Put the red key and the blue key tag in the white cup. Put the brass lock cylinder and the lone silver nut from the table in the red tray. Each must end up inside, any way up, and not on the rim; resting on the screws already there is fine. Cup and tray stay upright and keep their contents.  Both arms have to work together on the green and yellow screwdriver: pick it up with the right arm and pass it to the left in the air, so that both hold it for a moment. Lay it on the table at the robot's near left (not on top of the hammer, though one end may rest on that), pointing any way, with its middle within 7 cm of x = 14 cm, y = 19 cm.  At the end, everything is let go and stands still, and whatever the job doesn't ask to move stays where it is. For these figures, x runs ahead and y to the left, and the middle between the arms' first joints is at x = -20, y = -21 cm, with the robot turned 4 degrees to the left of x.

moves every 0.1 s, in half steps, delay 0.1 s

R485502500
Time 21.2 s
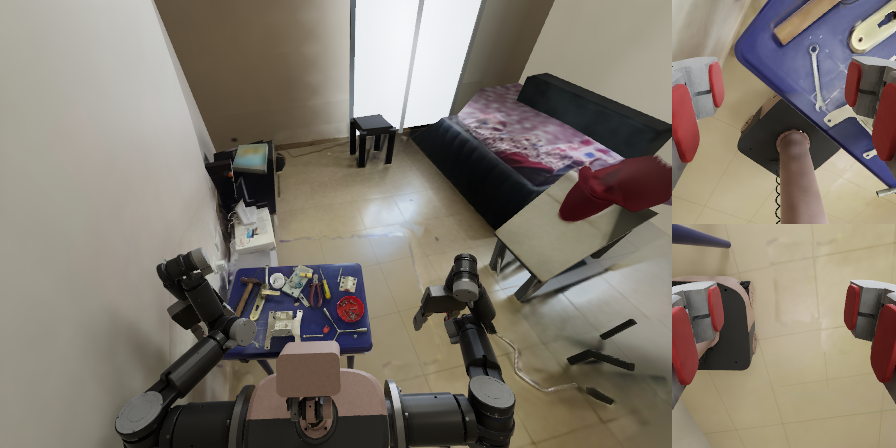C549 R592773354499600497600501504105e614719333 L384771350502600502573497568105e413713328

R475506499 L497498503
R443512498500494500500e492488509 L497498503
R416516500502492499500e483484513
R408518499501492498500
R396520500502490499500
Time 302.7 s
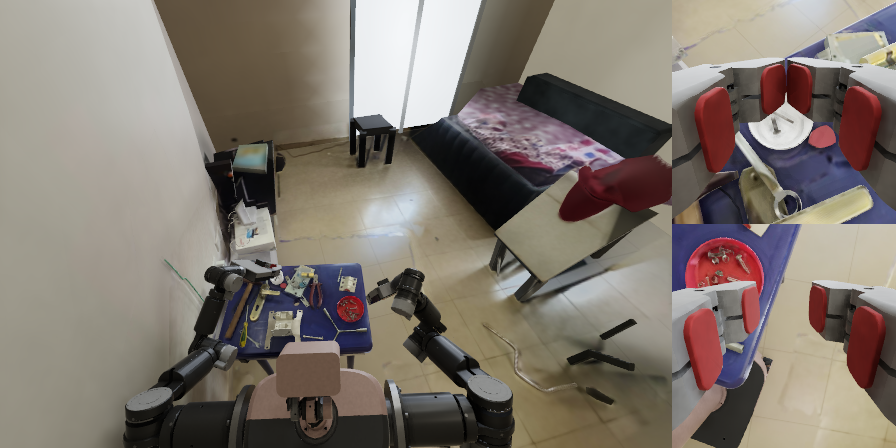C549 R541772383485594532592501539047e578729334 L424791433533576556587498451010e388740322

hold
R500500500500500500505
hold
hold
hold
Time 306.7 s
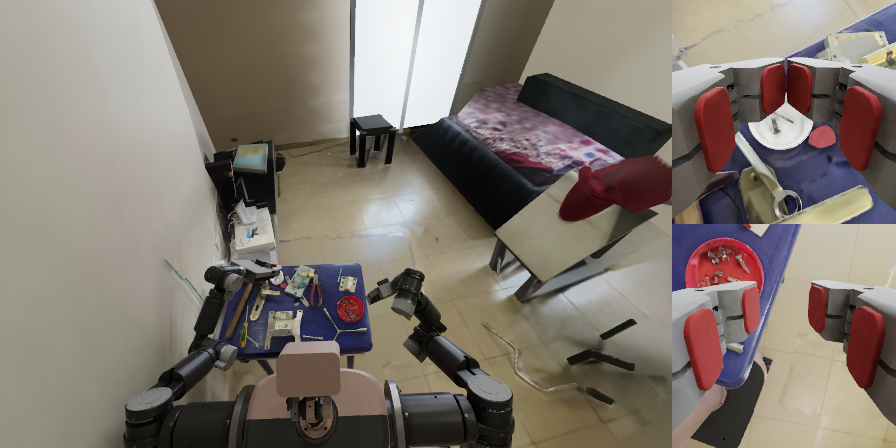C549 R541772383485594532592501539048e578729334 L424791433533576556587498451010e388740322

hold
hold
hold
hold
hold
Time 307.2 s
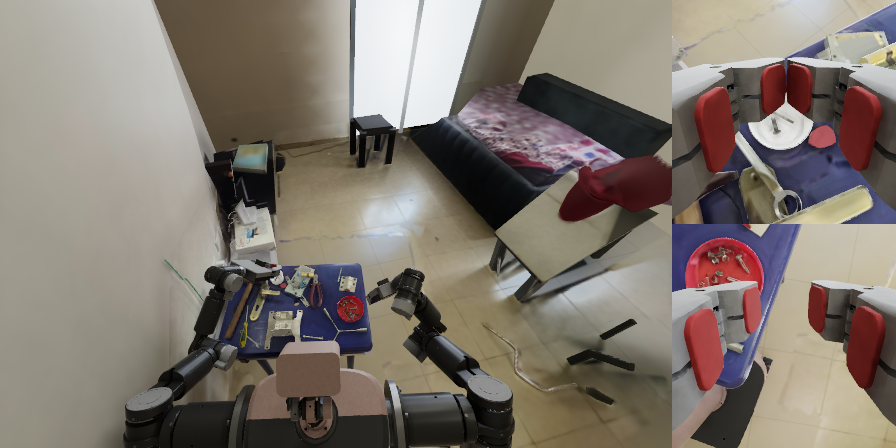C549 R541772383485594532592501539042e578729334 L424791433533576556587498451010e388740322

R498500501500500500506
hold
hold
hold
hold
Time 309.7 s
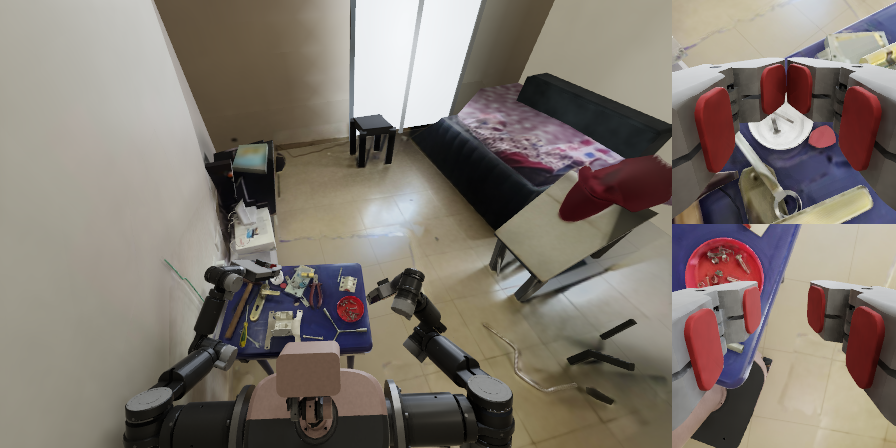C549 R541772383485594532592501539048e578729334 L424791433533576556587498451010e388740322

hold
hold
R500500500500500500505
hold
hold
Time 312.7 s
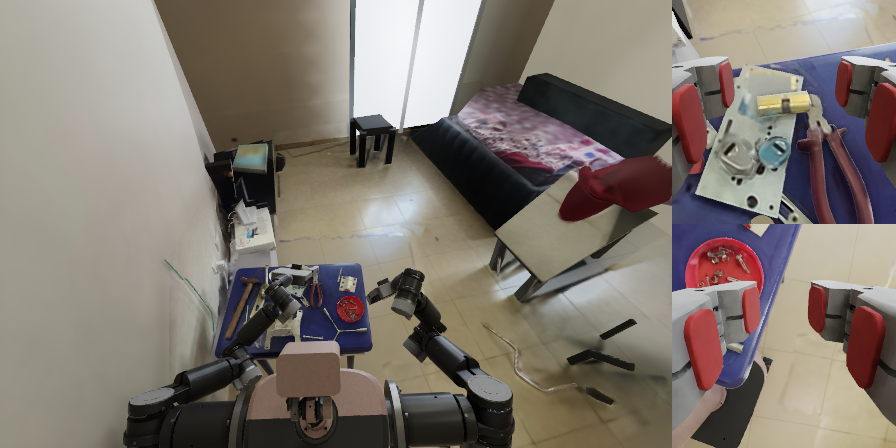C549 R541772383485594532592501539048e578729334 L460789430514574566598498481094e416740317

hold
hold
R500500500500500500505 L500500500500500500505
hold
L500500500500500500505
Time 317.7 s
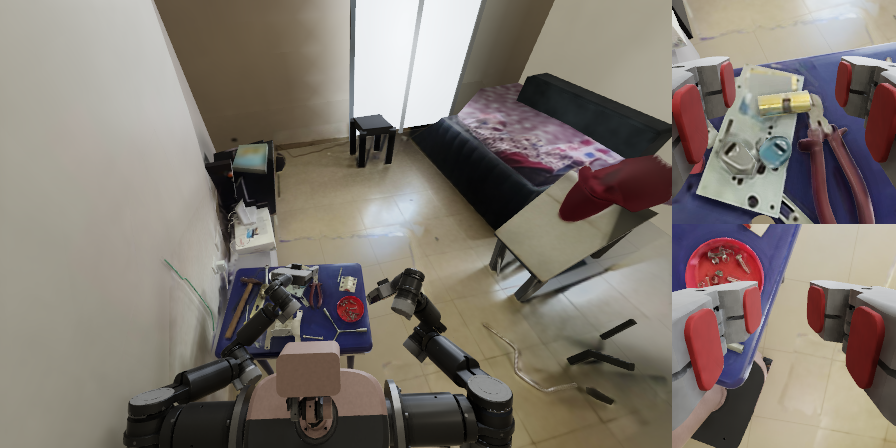C549 R541772383485594532592501539047e578729334 L460789430514574566598498481092e416740317

hold
hold
R500500500500500500506 L500500500500500500505
hold
L500500500500500500505
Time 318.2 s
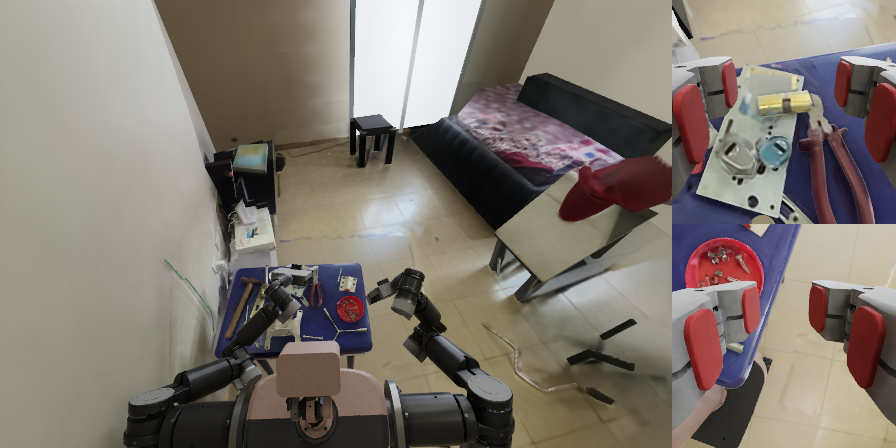C549 R541772383485594532592501539043e578729334 L460789430514574566598498481094e416740317

hold
hold
hold
hold
hold
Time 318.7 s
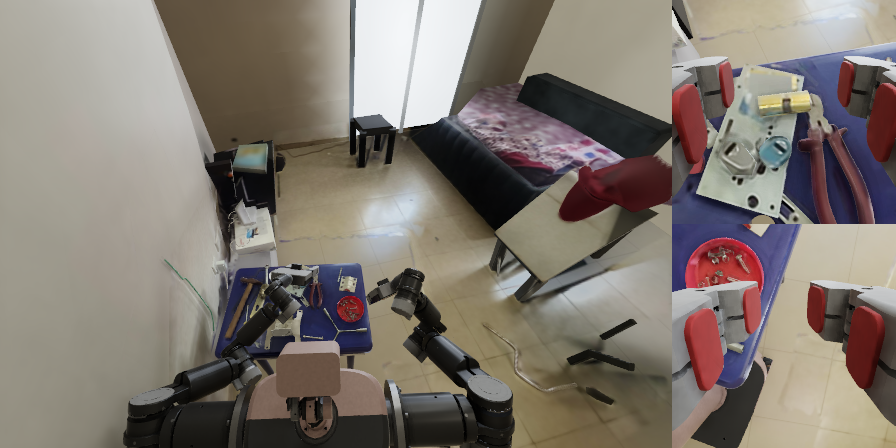C549 R541772383485594532592501539049e578729334 L460789430514574566598498481093e416740317

hold
L500500500500500500506
R500500500500500500505
hold
hold
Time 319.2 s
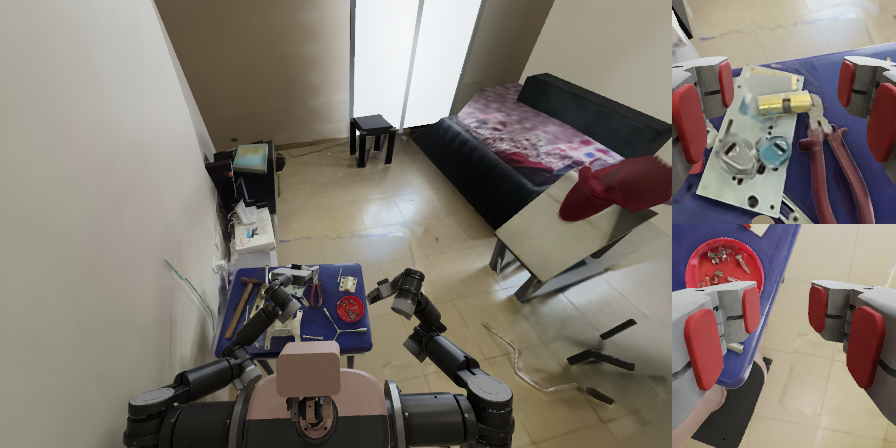C549 R541772383485594532592501539042e578729334 L460789430514574566598498481089e416739318

R500500500500500500505 L502512506496496501488
L503524510492494500486
L502544514490492501500e496462528
L501560518489490503509e495450533
L495544512493496504500
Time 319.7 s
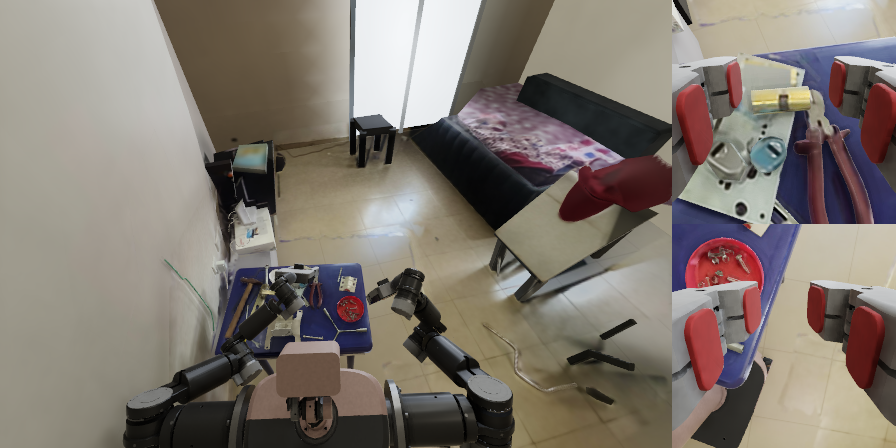C549 R541772383485594532592501539047e578729334 L461796432511578562599498486077e417735321

L495524506
L498518501
R500500500500500500505 L499516498
L500508500500500500507e484498509
Le484496509
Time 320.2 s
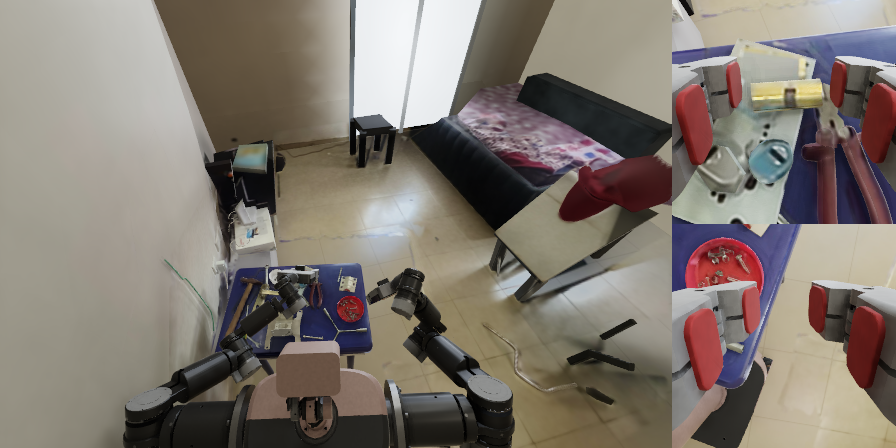C549 R541772383485594532592501539045e578729334 L461802433509579560599499486078e416732323

hold
hold
hold
hold
hold
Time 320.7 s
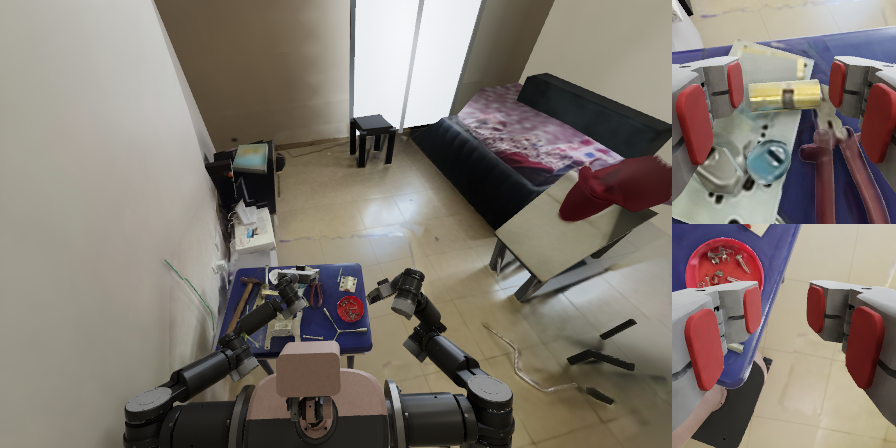C549 R541772383485594532592501539046e578729334 L461802433509579561599499486079e415731324

hold
hold
R500500500500500500506
hold
hold
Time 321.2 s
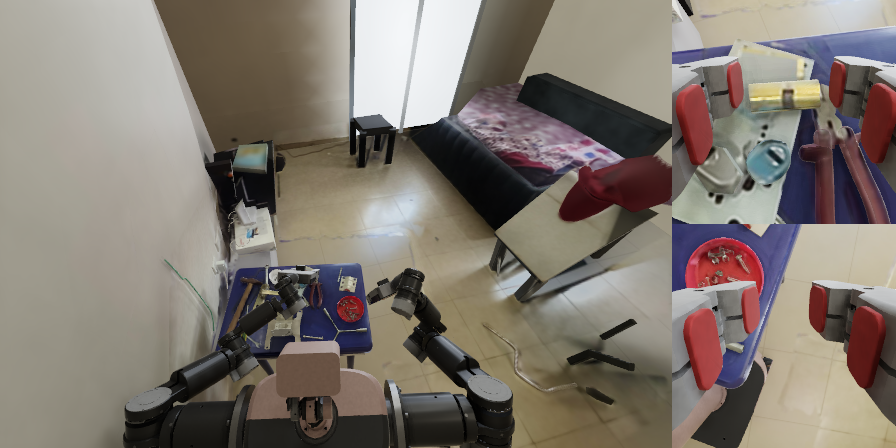C549 R541772383485594532592501539043e578729334 L461802433509579561599499486079e415731324

hold
hold
hold
hold
R500500500500500500505
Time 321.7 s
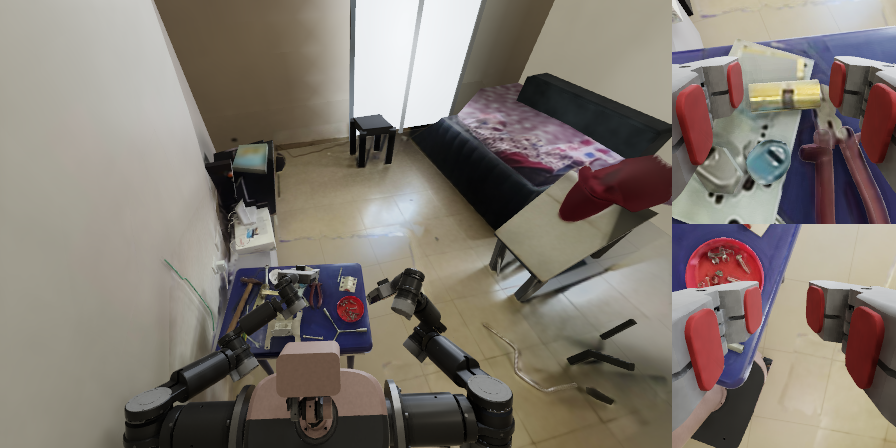C549 R541772383485594532592501539049e578729334 L461802433509579561599499486079e415731324

hold
hold
hold
hold
hold
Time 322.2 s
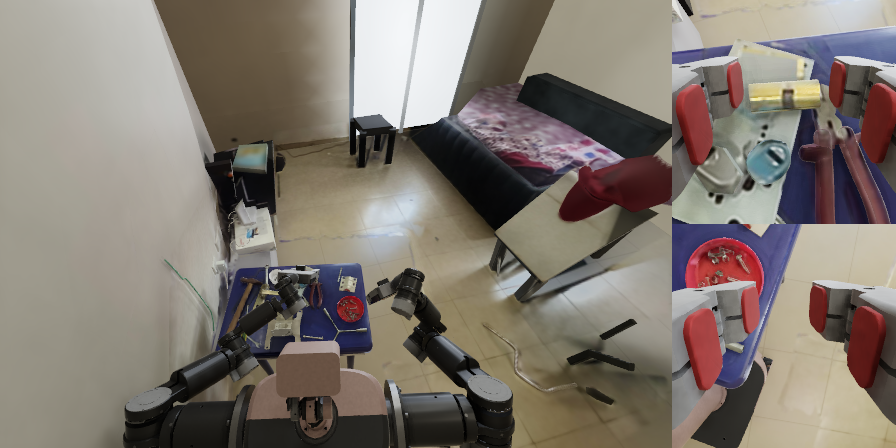C549 R541772383485594532592501539045e578729334 L461802433509579561599499486079e415731324

hold
R500500500500500500505
hold
hold
R500500500500500500505
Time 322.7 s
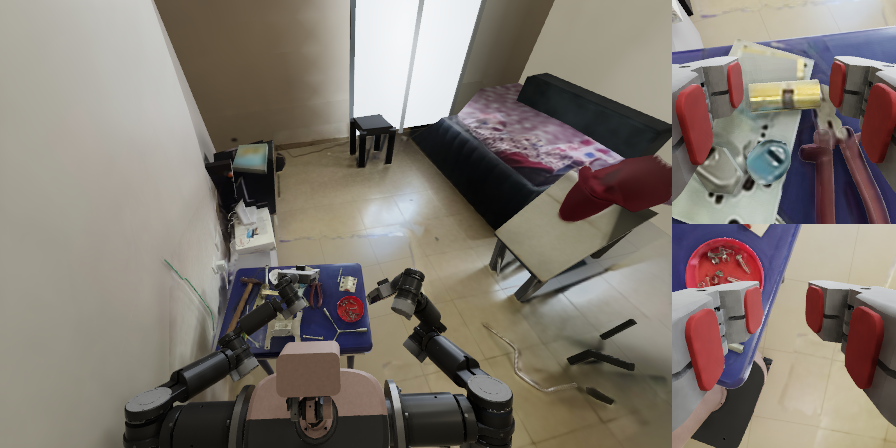C549 R541772383485594532592501539049e578729334 L461802433509579561599499486079e415731324

hold
hold
R500500500500500500505
hold
hold
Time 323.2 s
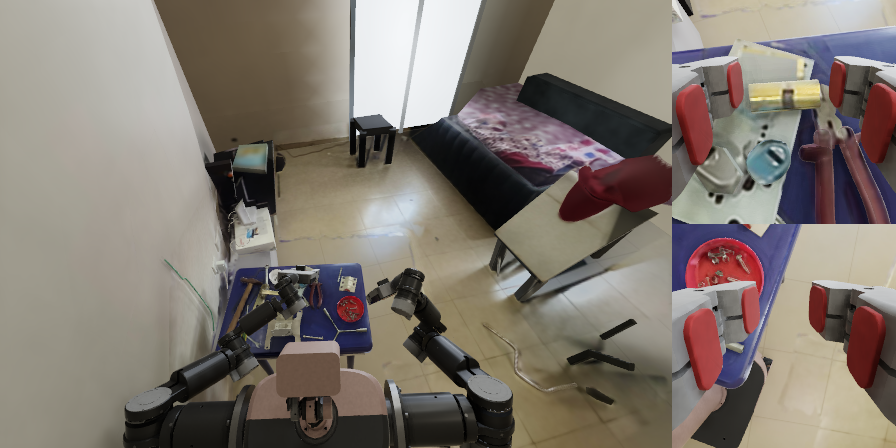C549 R541772383485594532592501539046e578729334 L461802433509579561599499486079e415731324

hold
hold
hold
hold
hold
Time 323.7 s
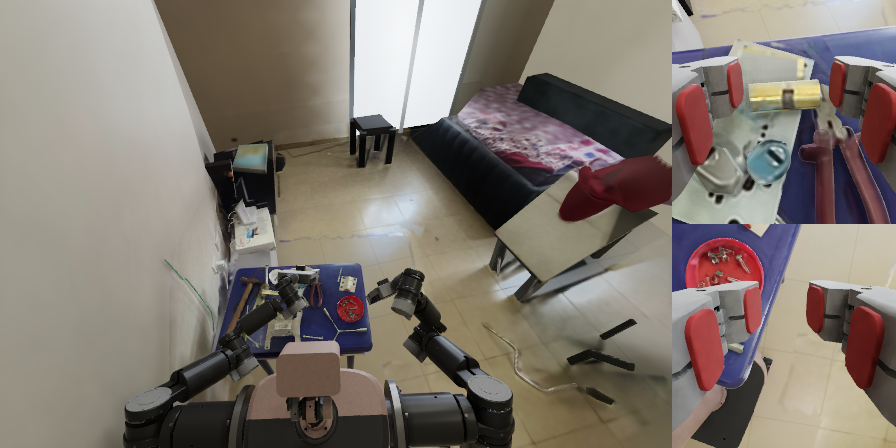C549 R541772383485594532592501539046e578729334 L461802433509579561599499486079e415731324

hold
hold
hold
hold
hold
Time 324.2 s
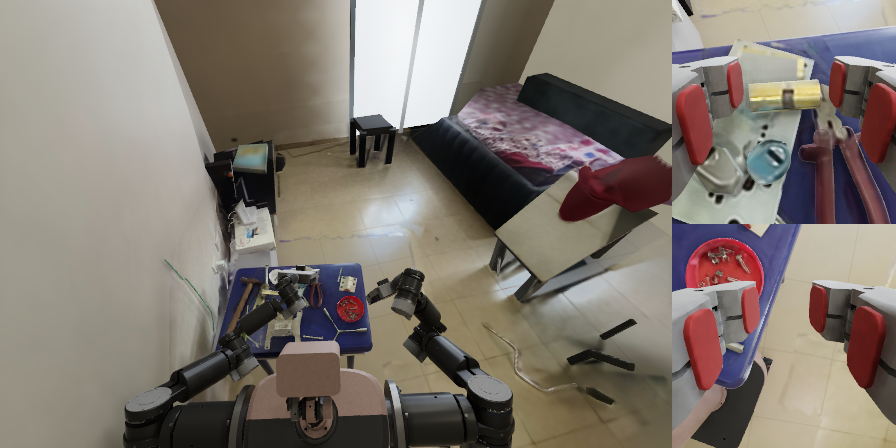C549 R541772383485594532592501539047e578729334 L461802433509579561599499486079e415731324

hold
hold
hold
hold
R500500500498500501505
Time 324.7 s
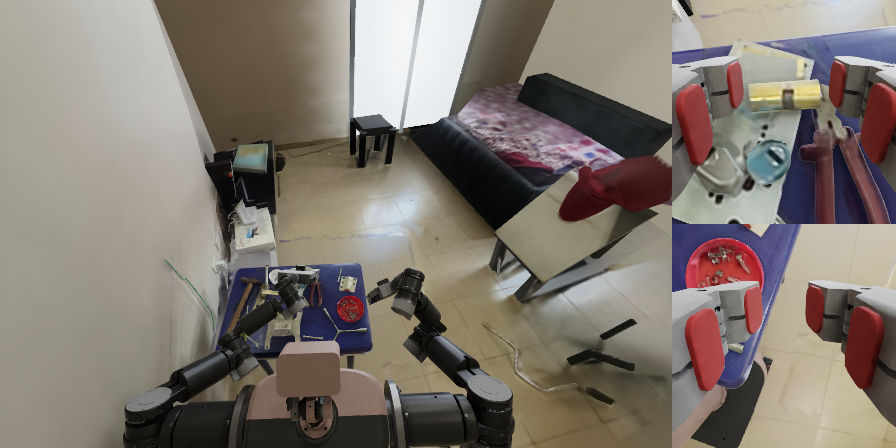C549 R541772383485594532592501539049e578729334 L461802433509579561599499486079e415731324

hold
hold
R500500500500500500505
hold
hold
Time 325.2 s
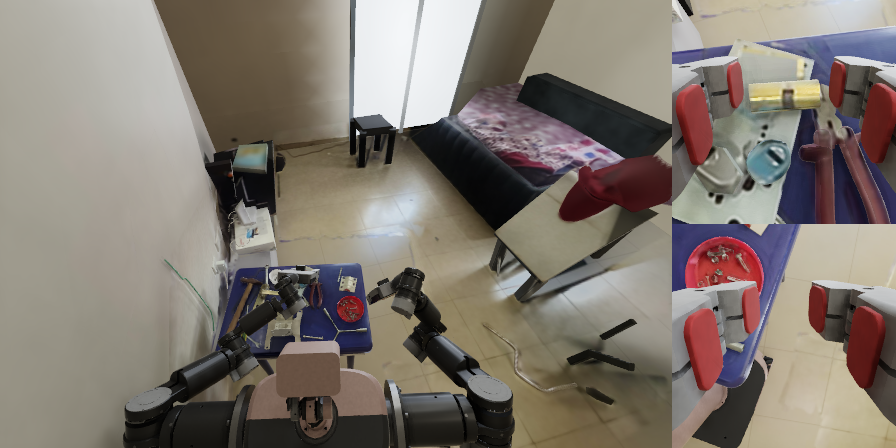C549 R541772383485594531592502539043e578729334 L461802433509579561599499486079e415732324

hold
L499500498500500500475
L501500496500500500475
L500502500
R500500500500500500505 L501502504500500500508
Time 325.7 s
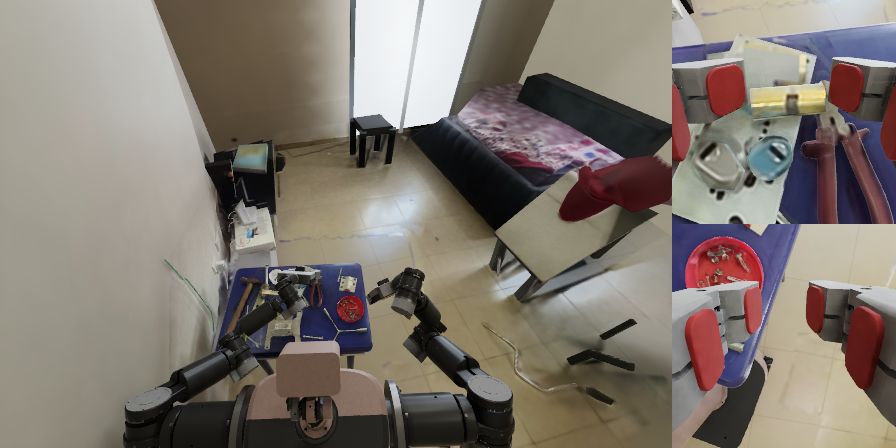C549 R541772383485594531592502539048e578729334 L461803433509579560599499486055e414731324

L501502504e487488512
L501502504500500500508e485488513
R500500500500500500505 L497500503
hold
L500486500
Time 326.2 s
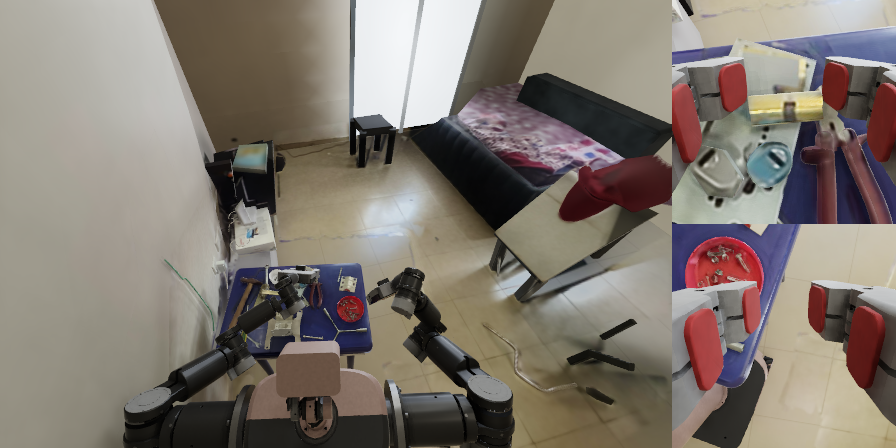C549 R541772383485594531592502539042e578729334 L461803434509579561599499487053e413730325

R500500500500500500505 L500472500
L501480502
L502492501
hold
hold
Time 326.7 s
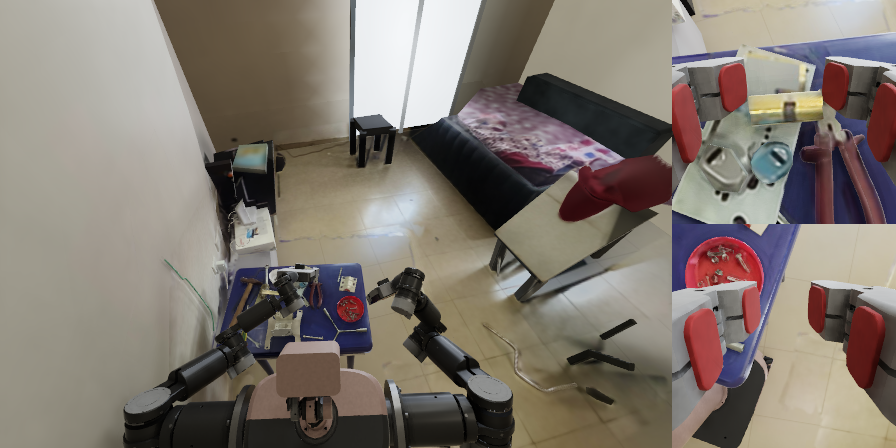C549 R541772383485594531592502539048e578729334 L460800433509579560599499487053e413729326

hold
hold
hold
hold
hold
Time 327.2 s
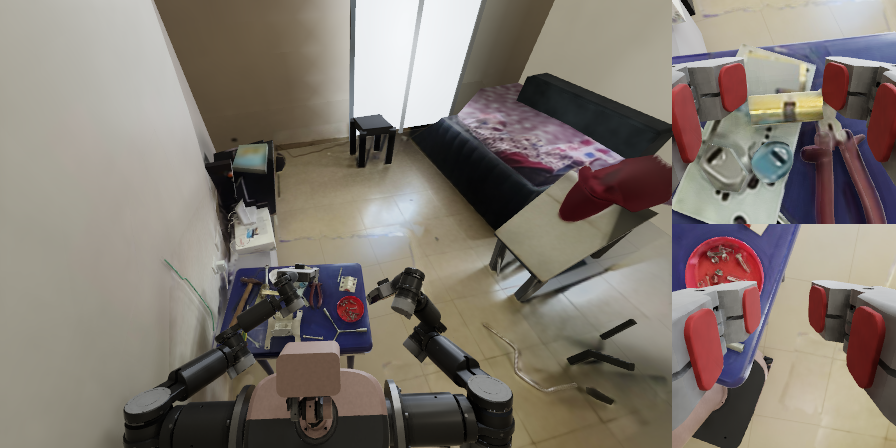C549 R541772383485594531592502539043e578729334 L460800433509579560599499487053e413729326

R500500500500500500505
hold
hold
hold
hold
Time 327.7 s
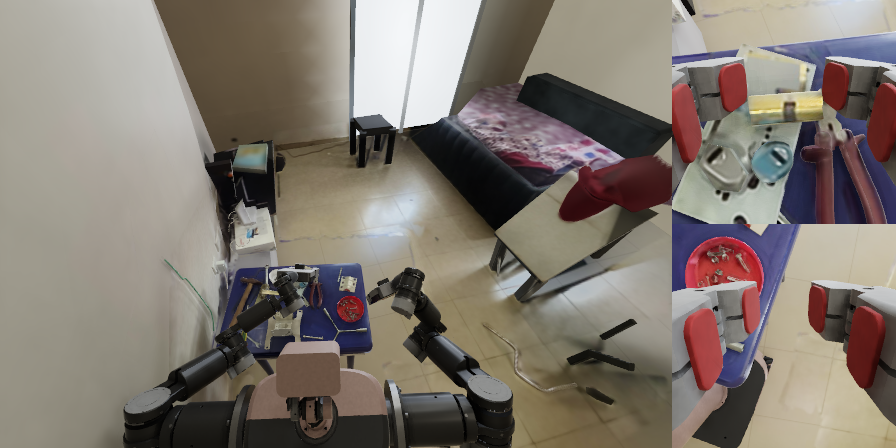C549 R541772383485594531592502539048e578729334 L460800433509579560599499487053e413729326

hold
hold
hold
hold
hold
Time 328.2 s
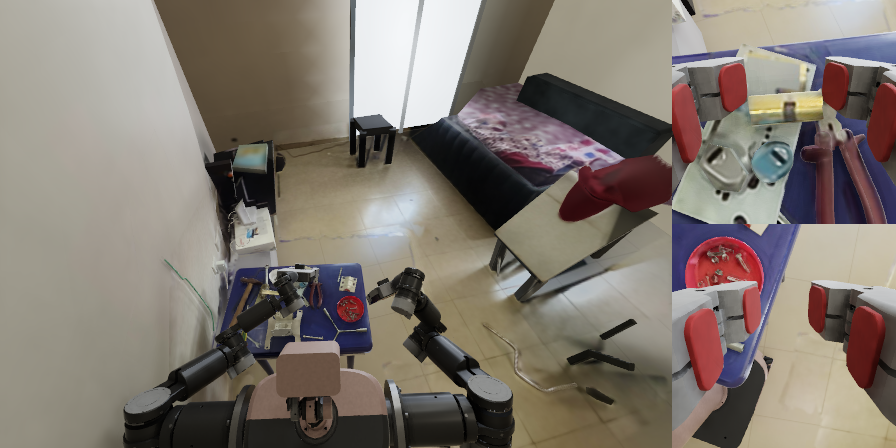C549 R541772383485594531592502539042e578729334 L460800433509579560599499487053e413729326

R500500500500500500506
hold
hold
hold
hold
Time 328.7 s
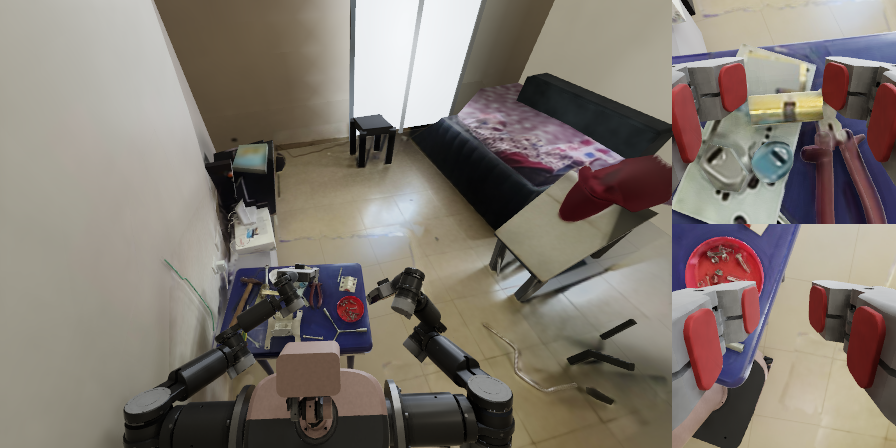C549 R541772383485594531592502539048e578729334 L460800433509579560599499487053e413729326

hold
hold
hold
hold
hold
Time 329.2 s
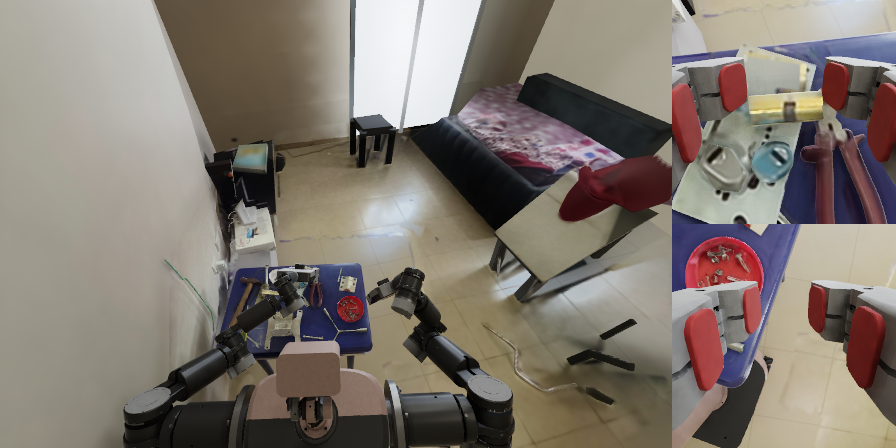C549 R541772383485594531592502539043e578729334 L460800433509579560599499487053e413729326

R500500500500500500505
hold
hold
hold
hold
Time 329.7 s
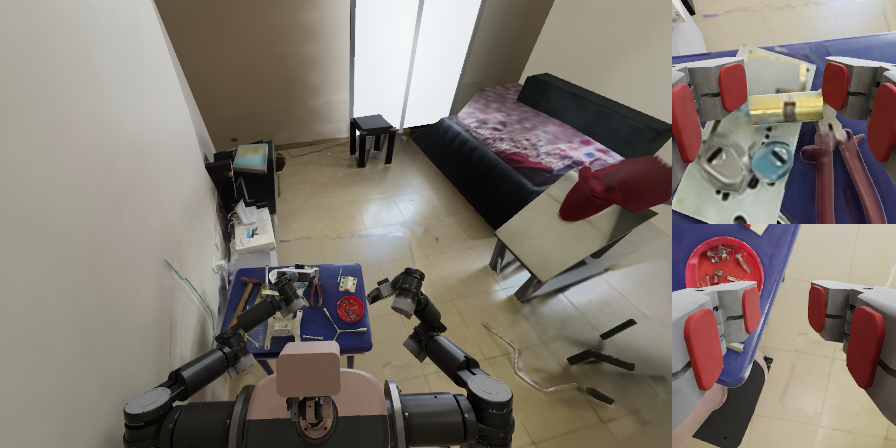C549 R541772383485594531592502539048e578729334 L460800433509579560599499487053e413729326

hold
hold
R500500500500500500506
hold
hold
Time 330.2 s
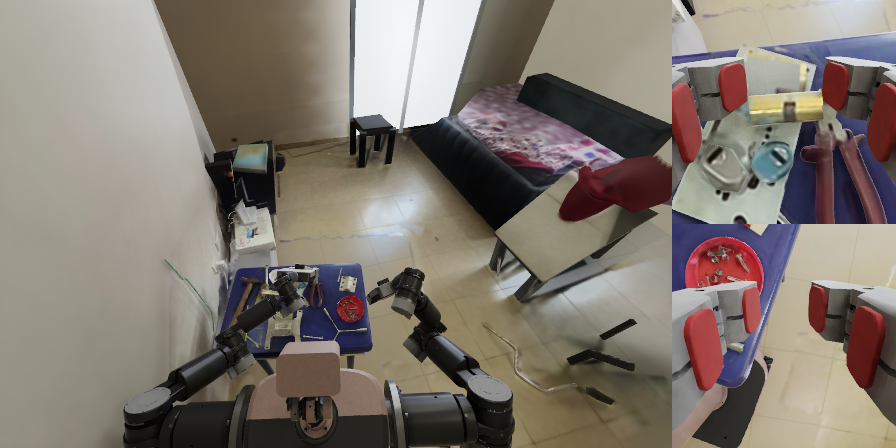C549 R541772383485594531592502539043e578729334 L460800433509579560599499487053e413729326

R500500500500500500505
hold
hold
hold
hold
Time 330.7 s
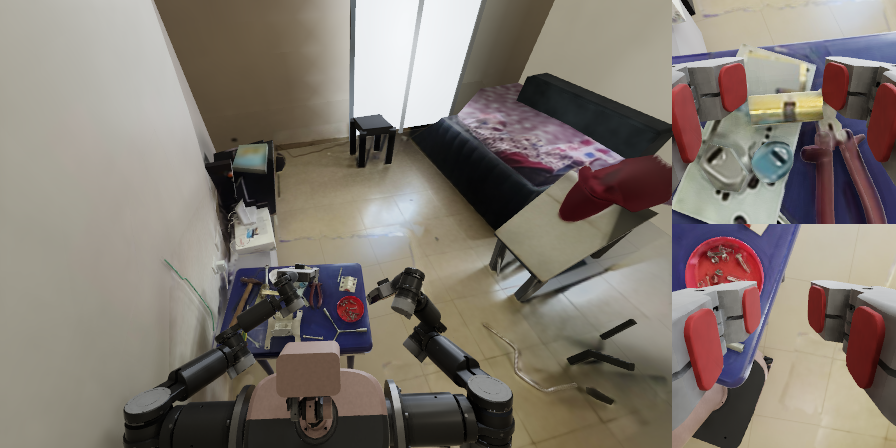C549 R541772383485594531592502539049e578729334 L460800433509579560599499487053e413729326

hold
hold
R500500500500500500505
hold
hold
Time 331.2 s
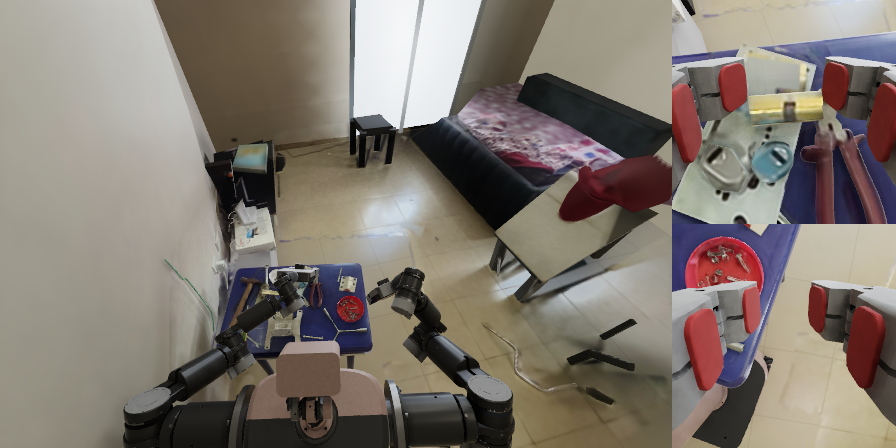C549 R541772383485594531592502539043e578729334 L460800433509579560599499487053e413729326

hold
hold
hold
hold
R500500500500500500505
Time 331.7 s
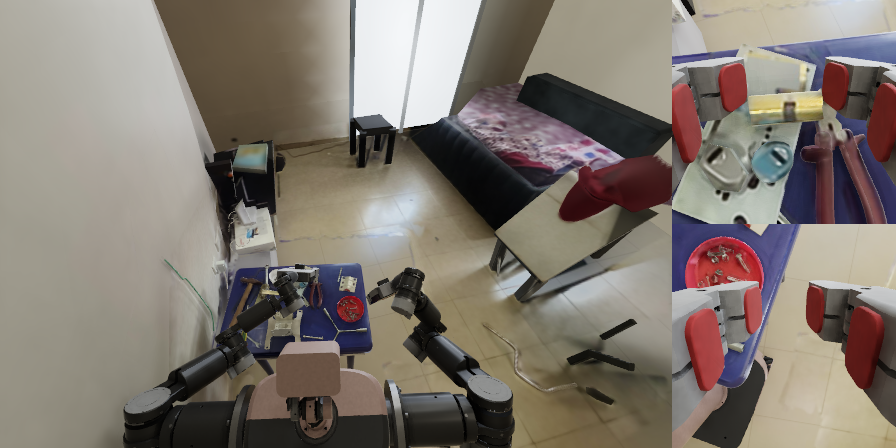C549 R541772383485594531592502539046e578729334 L460800433509579560599499487053e413729326

hold
hold
hold
hold
hold
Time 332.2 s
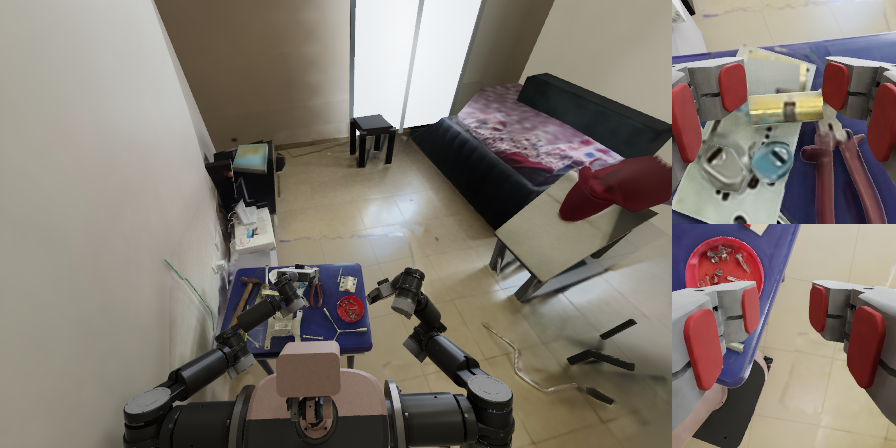C549 R541772383485594531592502539044e578729334 L460800433509579560599499487053e413729326

hold
hold
hold
hold
R500500500500500500505
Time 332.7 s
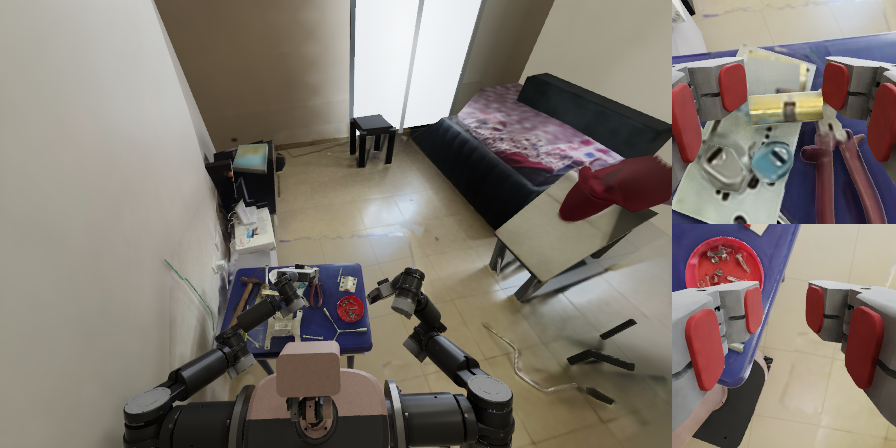C549 R541772383485594531592502539049e578729334 L460800433509579560599499487053e413729326

hold
hold
hold
hold
hold
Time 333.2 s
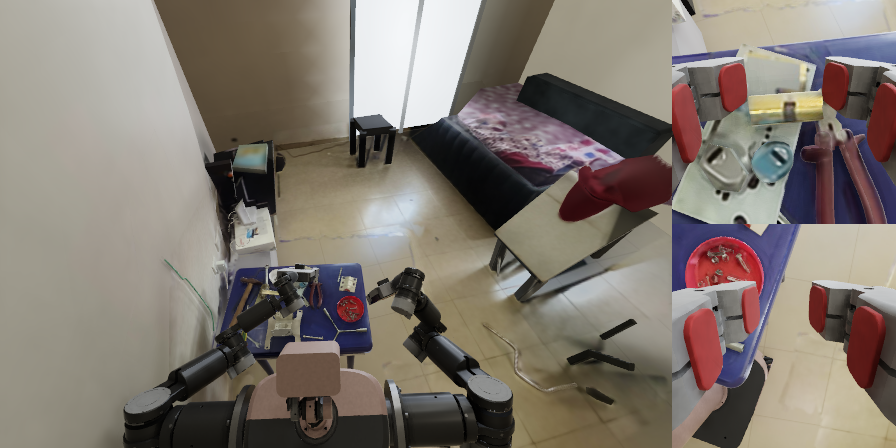C549 R541772383485594531592502539047e578729334 L460800433509579560599499487053e413729326

hold
R500500500500500500505
hold
hold
R500500500500500500506
